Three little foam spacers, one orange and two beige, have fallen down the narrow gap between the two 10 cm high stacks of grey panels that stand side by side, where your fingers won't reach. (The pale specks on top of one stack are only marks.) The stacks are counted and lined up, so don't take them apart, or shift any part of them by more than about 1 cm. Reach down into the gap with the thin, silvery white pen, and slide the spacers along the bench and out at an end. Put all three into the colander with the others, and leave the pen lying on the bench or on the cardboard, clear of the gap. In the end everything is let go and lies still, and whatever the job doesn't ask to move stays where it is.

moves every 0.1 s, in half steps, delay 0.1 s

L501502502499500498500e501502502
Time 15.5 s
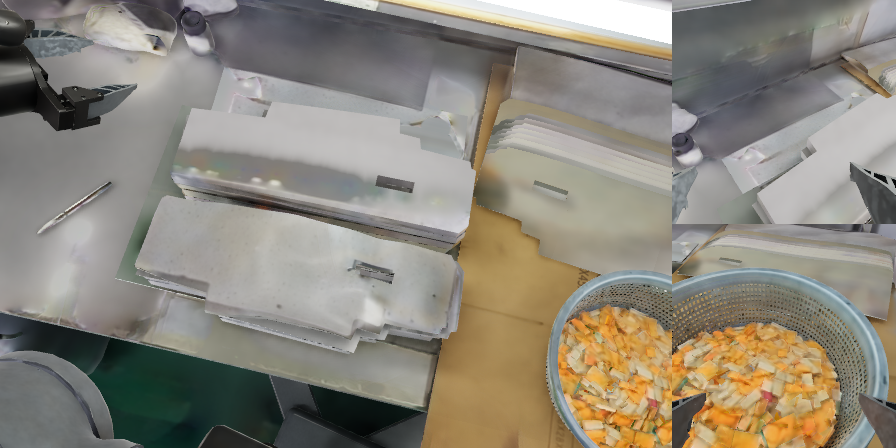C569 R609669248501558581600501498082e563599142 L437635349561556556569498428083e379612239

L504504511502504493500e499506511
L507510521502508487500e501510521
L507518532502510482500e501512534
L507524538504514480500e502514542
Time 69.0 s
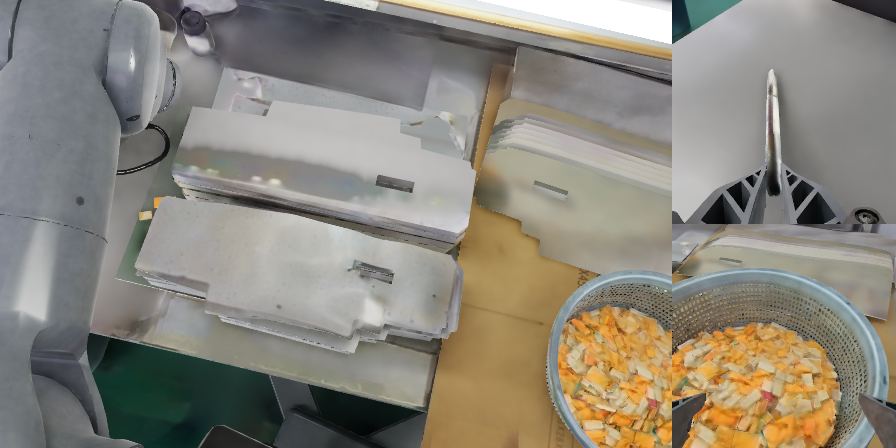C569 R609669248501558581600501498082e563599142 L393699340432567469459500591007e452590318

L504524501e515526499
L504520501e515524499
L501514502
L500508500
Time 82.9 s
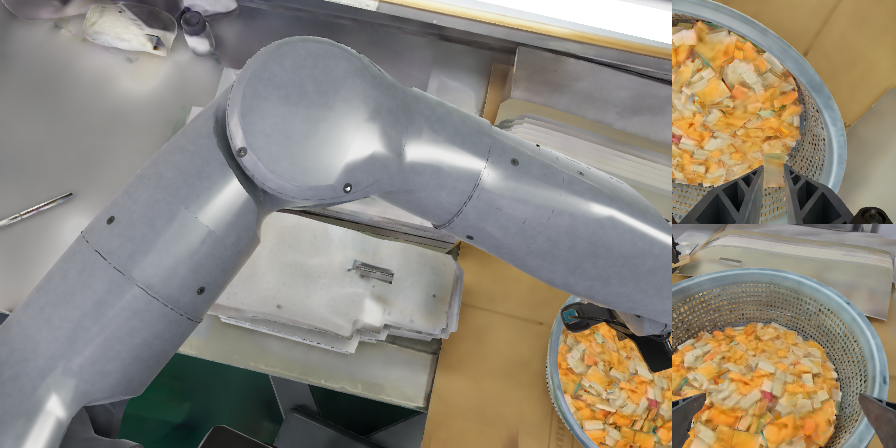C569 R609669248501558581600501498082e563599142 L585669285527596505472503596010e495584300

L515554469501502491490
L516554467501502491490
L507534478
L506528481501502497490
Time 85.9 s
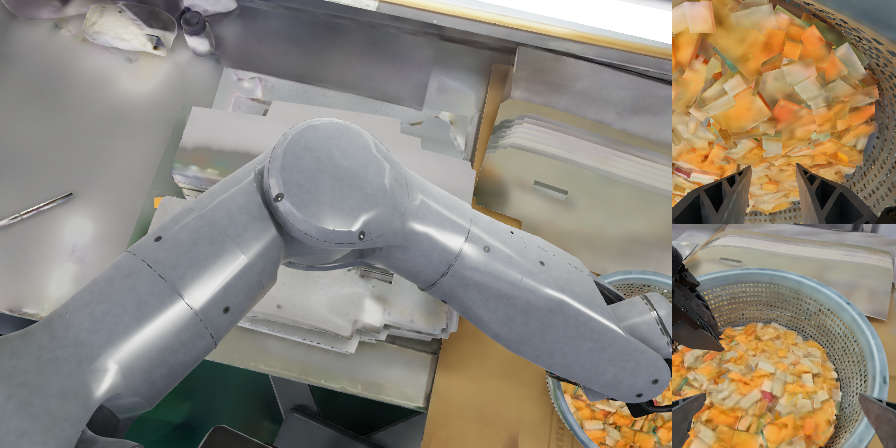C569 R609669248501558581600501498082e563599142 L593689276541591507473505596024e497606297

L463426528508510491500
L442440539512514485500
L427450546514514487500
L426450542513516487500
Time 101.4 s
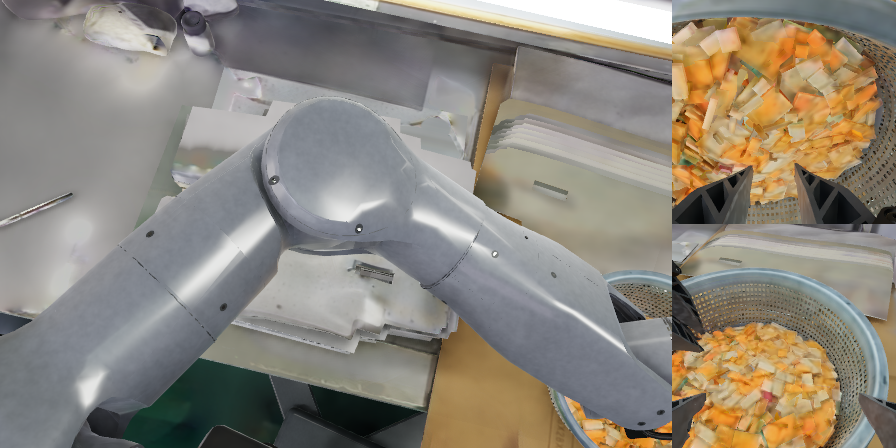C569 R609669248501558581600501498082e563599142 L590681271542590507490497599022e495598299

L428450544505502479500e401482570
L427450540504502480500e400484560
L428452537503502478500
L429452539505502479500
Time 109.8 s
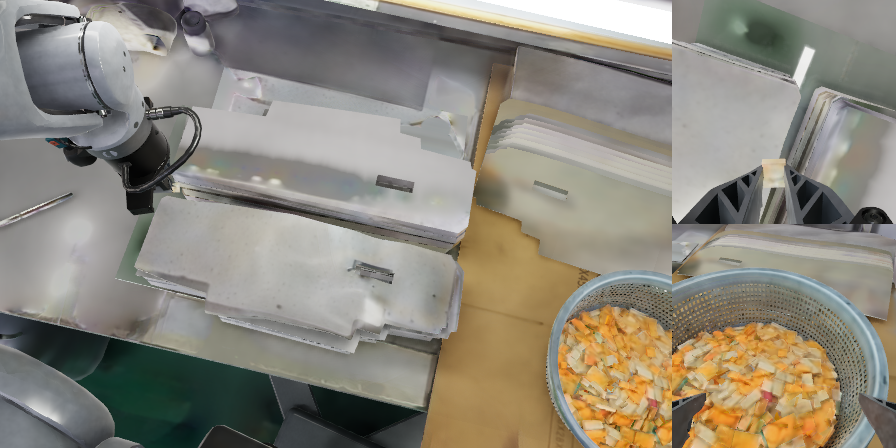C569 R609669248501558581600501498082e563599142 L450668326508600501488500599011e403551284

L554468473499500511490
L552470474501502508490
L531482485502502506490e540468505
L525486487499502504490e550462504
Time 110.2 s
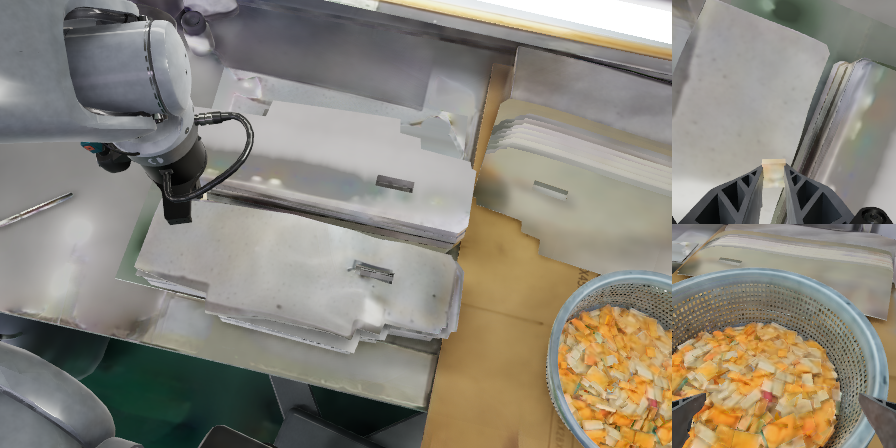C569 R609669248501558581600501498082e563599142 L459662322502600500487500599011e407549286

L521484488499500509490
L522484490500502506490
L518488492501502504490
L514490491e547468494
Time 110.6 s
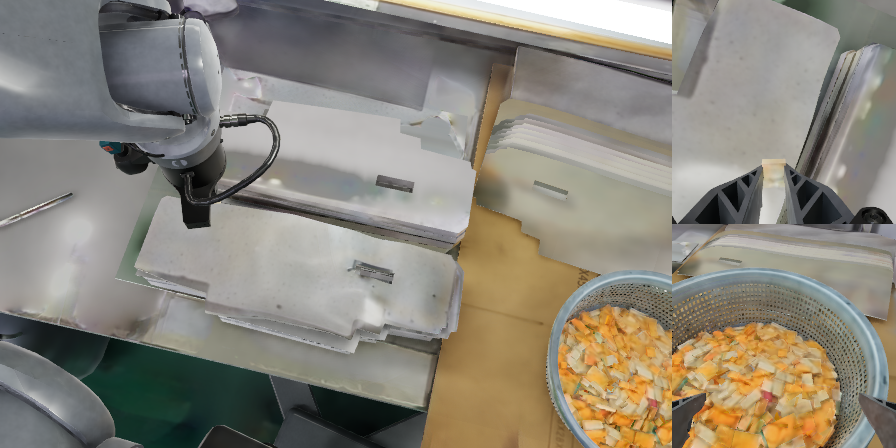C569 R609669248501558581600501498082e563599142 L464659319498600499487500599011e414543287

L512492492499500504490e554464492
L504494499503500508490
L508496499
L507496496
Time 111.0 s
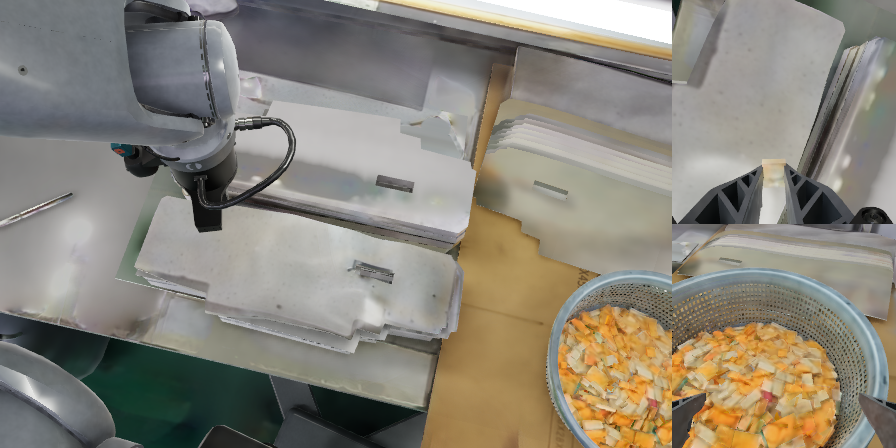C569 R609669248501558581600501498082e563599142 L467657318496600500486500599011e422538286

L507494496e533480491
L507494496499500503490e541476490
L500496500
hold
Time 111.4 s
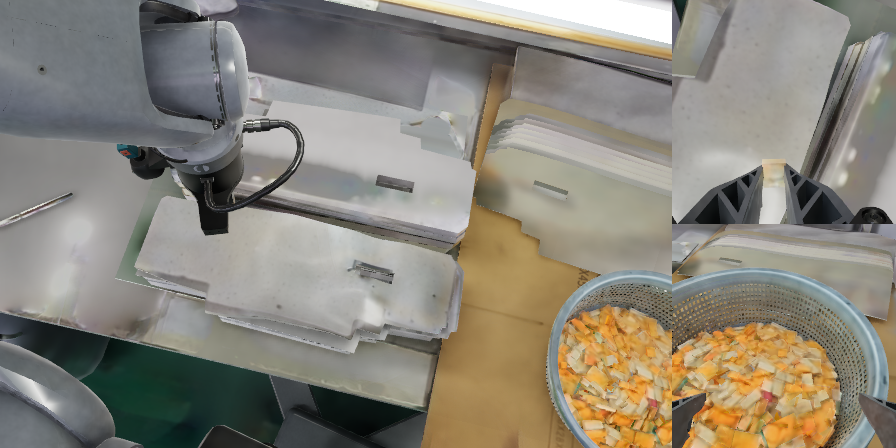C569 R609669248501558581600501498082e563599142 L469657316495600499486500599011e426536285

hold
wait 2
L508500506503502501490e508500504
L529502524508504499490e526500514
L564508546516508497490e550504527
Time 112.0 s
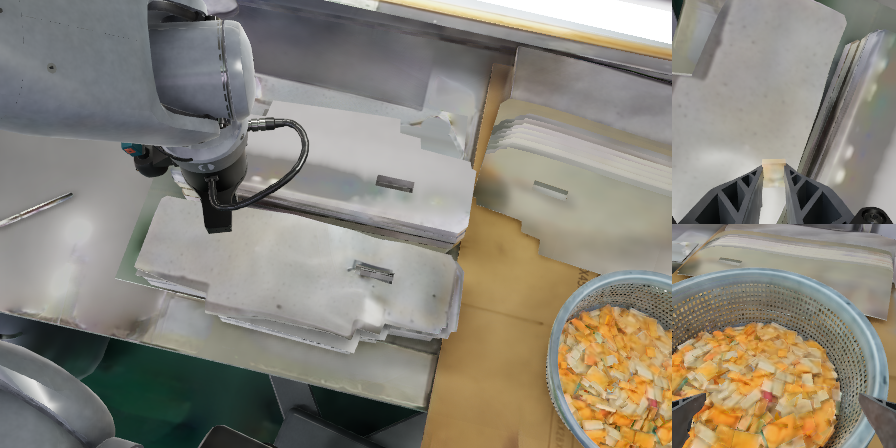C569 R609669248501558581600501498082e563599142 L470657318495600501487498599011e429536286

L604514555521512495490e576514542
L643524548523516492490e596526552
L682534526518518485490e611540557
L714544490514520478490e619558556
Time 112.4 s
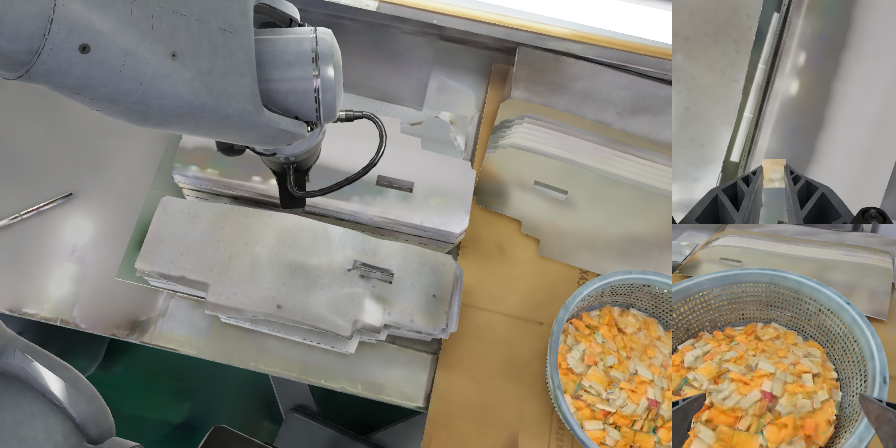C569 R609669248501558581600501498082e563599142 L490659328500599515493485599011e442538293

L732550448508516474490e623574549
L735552402498512471490e622588541
L723544366490506470490e613596529
L696534346483500470490e600596514
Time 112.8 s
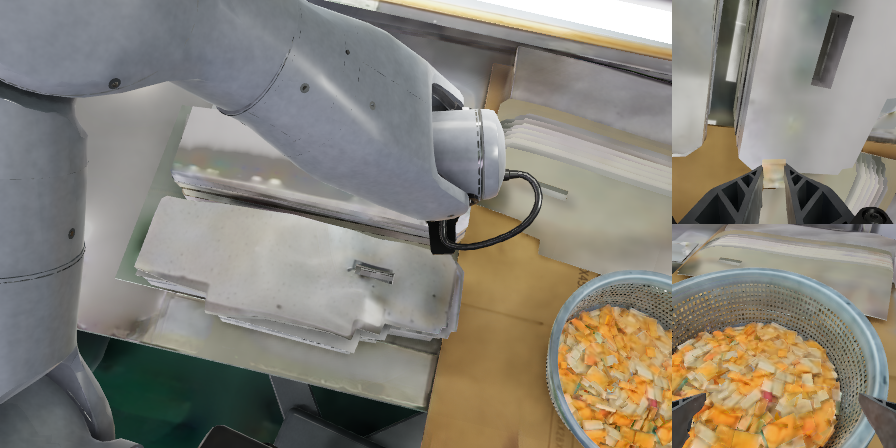C569 R609669248501558581600501498082e563599142 L542668317523595521498479598011e468554303

L664520344478496474490e584590505
L623510360476494481490e566578496
L587502390481494488490e549560494
L549500432489496493490e530538494
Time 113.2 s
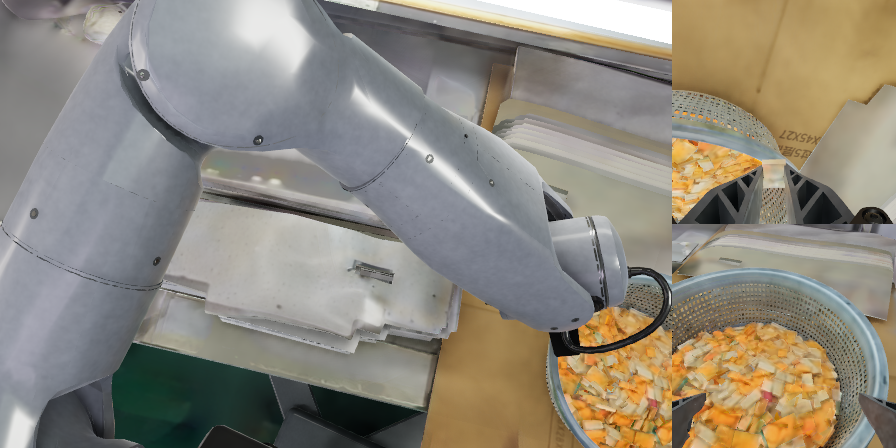C569 R609669248501558581600501498082e563599142 L570671291537592510492492599011e483569304

L519500470495498498490e512516498
L504500494
hold
hold
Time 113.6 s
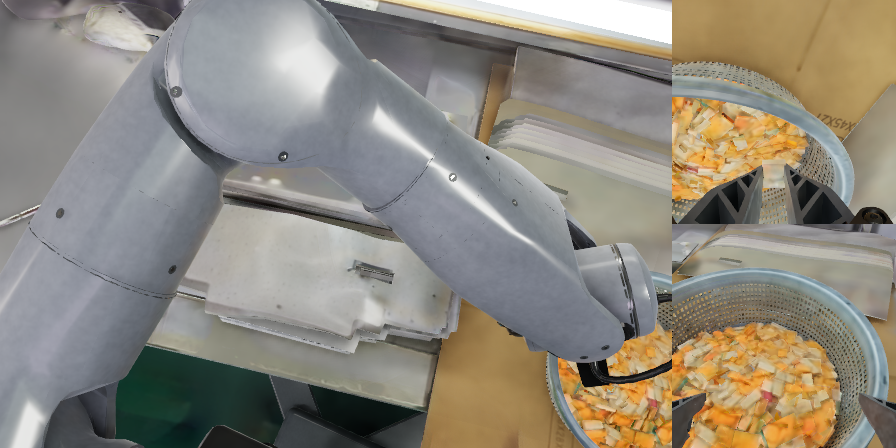C569 R609669248501558581600501498082e563599142 L577671283540592506490497599011e487575303

hold
L508504497e504510501
L532514489501504497490e516540499
L562526477501508496490e530576494
L577540467498506494490e539606484
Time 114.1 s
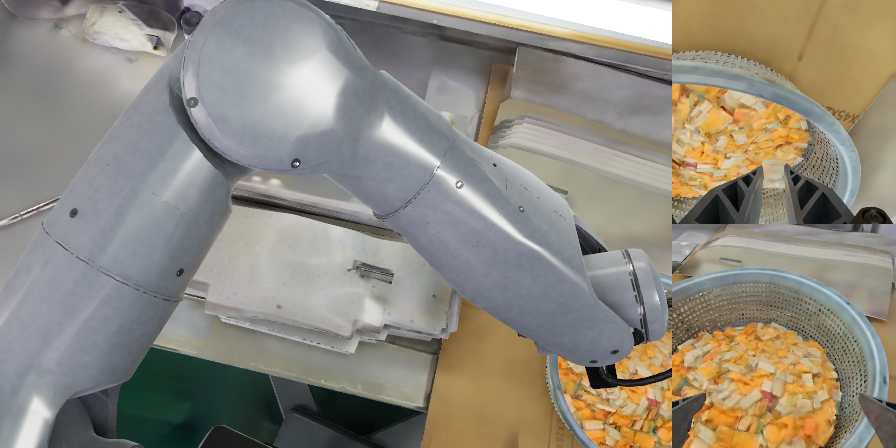C569 R609669248501558581600501498082e563599142 L581673282541591507492496600011e489580303

L579550464e541620471
L565558467496496499490e537622460
L548560473495492504490e530608452
L528556478496492506490e522586454
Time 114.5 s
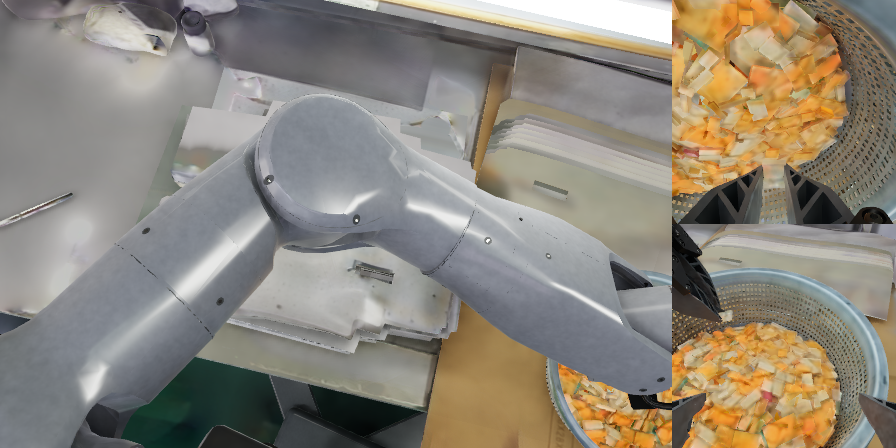C569 R609669248501558581600501498082e563599142 L596683277542590507493495600011e497602298

L514538485495494504490e510552469
L503518490e504522488
L502504499
hold
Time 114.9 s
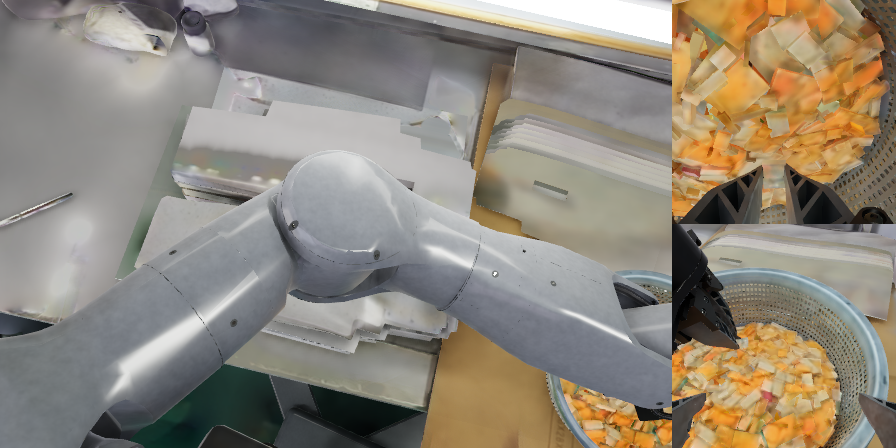C569 R609669248501558581600501498082e563599142 L598689275540592506490498599011e499612292

hold
hold
hold
L500500500500500500523
L500500500500500500523
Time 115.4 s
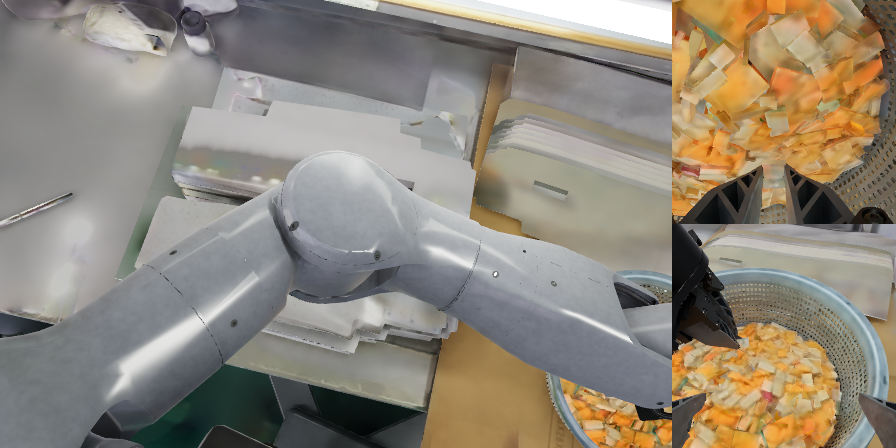C569 R609669248501558581600501498082e563599142 L598689275540592506490498599013e499612292

L500500500500500500517
hold
hold
hold
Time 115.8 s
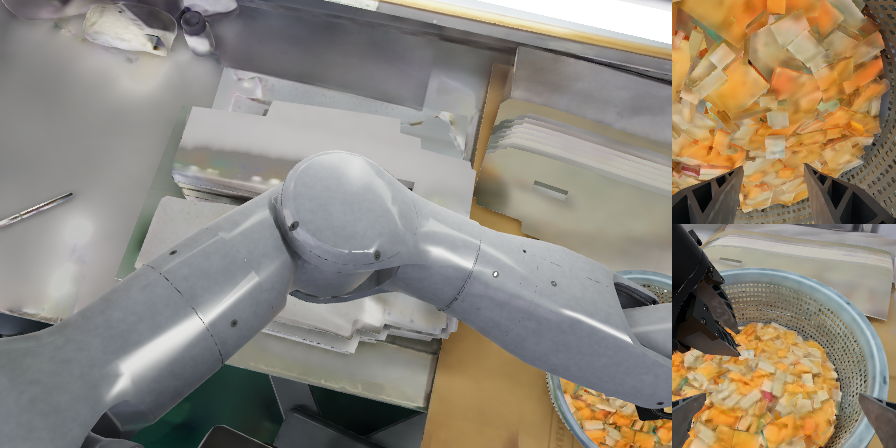C569 R609669248501558581600501498082e563599142 L598689275540592506490498599032e499611293

hold
L492460501
L485422501
L469408509
L451414512e461436553
L444418515e457424553
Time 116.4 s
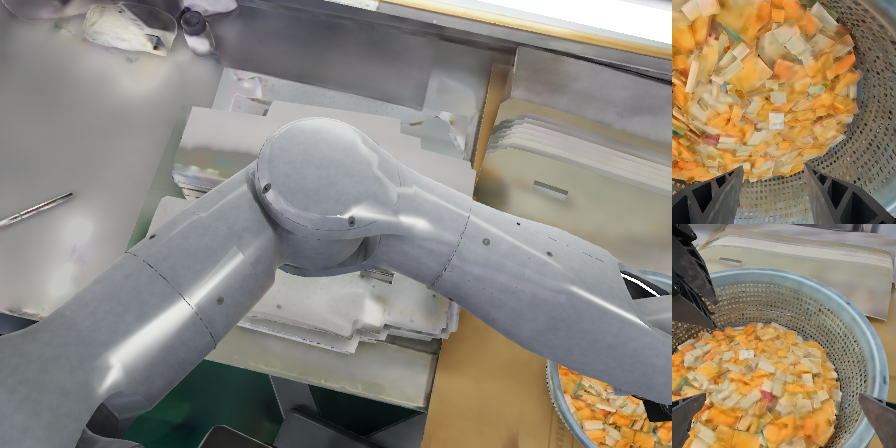C569 R609669248501558581600501498082e563599142 L593675274539592505490499599032e495606298

L444416521
L467450514
L491482510
L497500503
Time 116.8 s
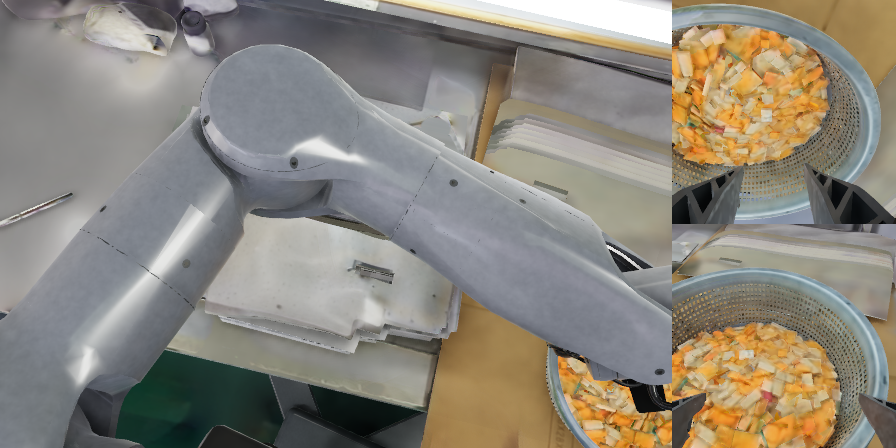C569 R609669248501558581600501498082e563599142 L585663276540592506490498599032e489596305

L499500504
hold
hold
hold
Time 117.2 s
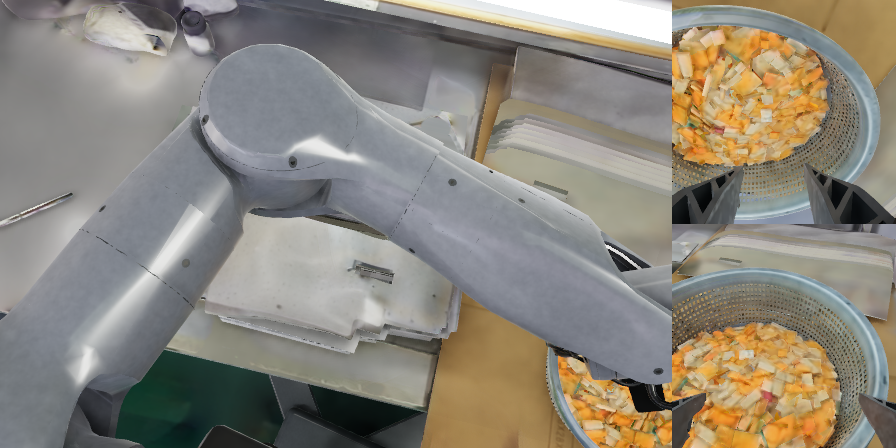C569 R609669248501558581600501498082e563599142 L585663276540592506490498599032e488596305

hold
hold
hold
hold
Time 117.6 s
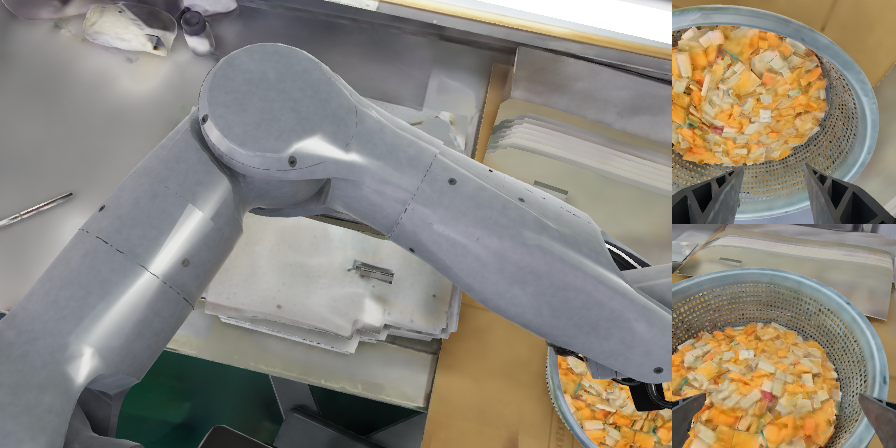C569 R609669248501558581600501498082e563599142 L585663276540592506490498599032e488595305

hold
hold
hold
hold
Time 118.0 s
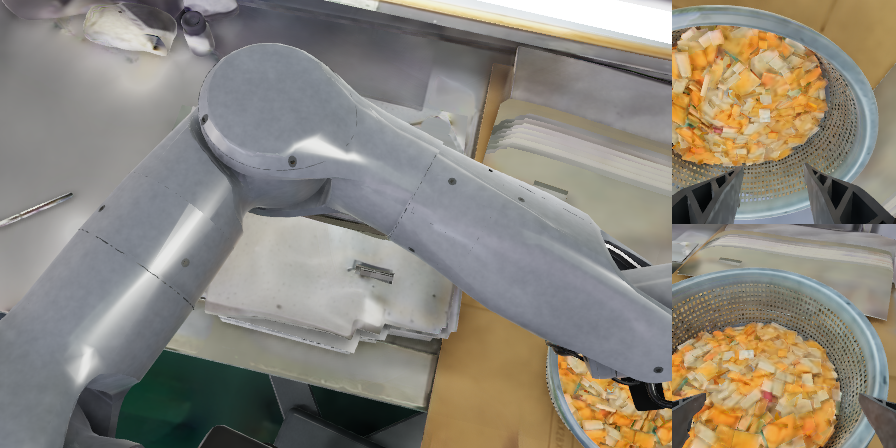C569 R609669248501558581600501498082e563599142 L585663277540592506490498599032e488595305

done
